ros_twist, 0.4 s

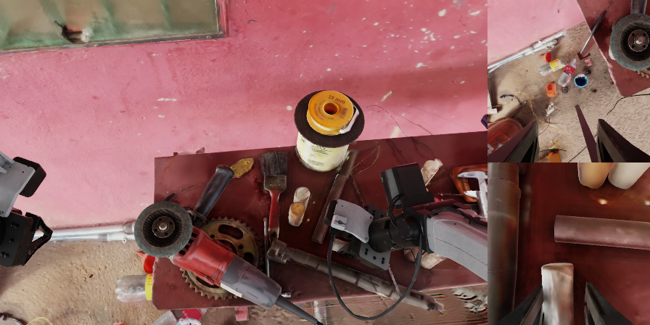R 289 -204 25, 18 45 -87, 92 -38 -1, 33. L 282 303 243, 36 -18 -92, -41 -91 1, 48. Camera 25 1 844, 49 -2 -87, -8 -100 -2

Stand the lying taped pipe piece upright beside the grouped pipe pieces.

right_twist: {linear: {x: -0.008, y: -0.017, z: -0.014}, angular: {x: 0.42, y: -0.19, z: 0.01}}
right_gripper: {position: 0.033}
left_twist: {linear: {x: 0.000, y: 0.000, z: 0.000}, angular: {x: 0.00, y: 0.00, z: 0.00}}
left_gripper: {position: 0.047}
